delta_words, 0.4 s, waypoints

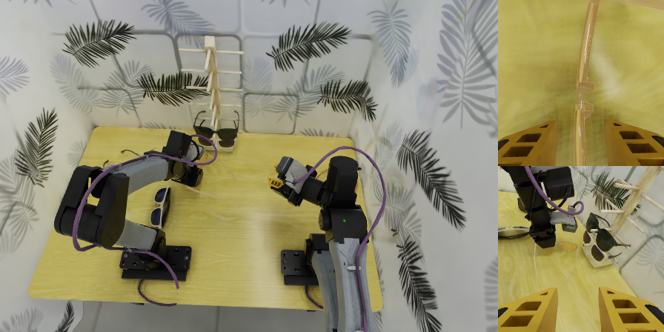R 64 638 361, -77 28 57, 49 -31 82, 27. L -196 840 470, 11 92 38, 94 2 -34, 32. Camera 871, 0 86 52, 100 0 0

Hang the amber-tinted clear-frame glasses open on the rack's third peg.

R right 0 open 1 L right 0 tipaway 0 close 32
